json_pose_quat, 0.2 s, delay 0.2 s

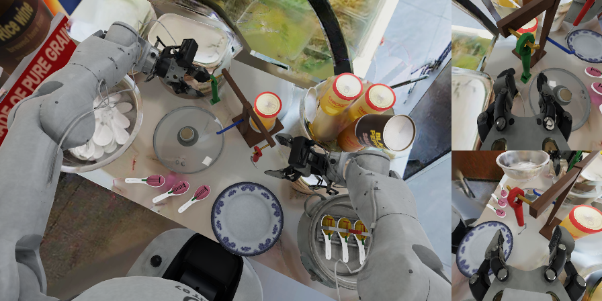R 468 2 155, -20 92 -33, 98 21 -1, 97. L 555 267 151, 22 -86 -45, -97 -25 0, 41. Camera 240 13 891, 23 13 -96, 49 -87 0
{"right": {"position": [0.468, 0.002, 0.155], "rotation": [0.450, -0.516, -0.633, -0.361], "gripper": 0.097}, "left": {"position": [0.555, 0.267, 0.151], "rotation": [0.322, 0.674, -0.522, 0.412], "gripper": 0.041}}

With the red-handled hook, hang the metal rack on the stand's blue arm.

{"right": {"position": [0.456, 0.004, 0.151], "rotation": [0.473, -0.490, -0.646, -0.345]}, "left": {"position": [0.555, 0.266, 0.151], "gripper": 0.042}}
